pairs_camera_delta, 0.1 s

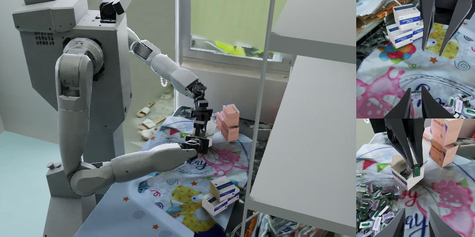R 99 103 1885, 22 -13 97, 97 14 -20, 25. L 119 51 1954, 9 87 -48, -99 5 -9, 12. Camera 1311, 0 -83 -56

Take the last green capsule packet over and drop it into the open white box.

R: position x=-6 y=+4 z=-17 rotation rx=-0.2 ry=-0.4 rz=+0.7 grip=+1 | L: position x=-6 y=-4 z=+22 rotation rx=+1.7 ry=-9.1 rz=-3.5 grip=-12
